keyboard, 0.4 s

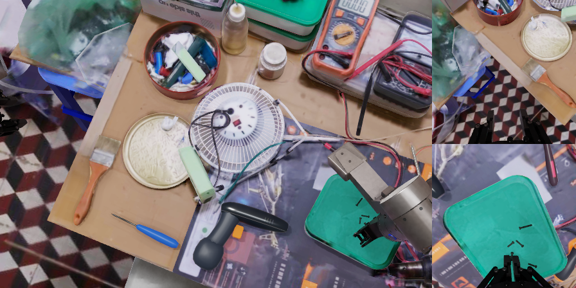R 275 1018 89, 0 100 -1, 83 1 55, 4. L -346 924 279, 47 85 24, 45 0 -89, 37. Camera 1097, 0 97 23, 100 0 0

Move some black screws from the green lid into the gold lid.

R> r26 w1 x4
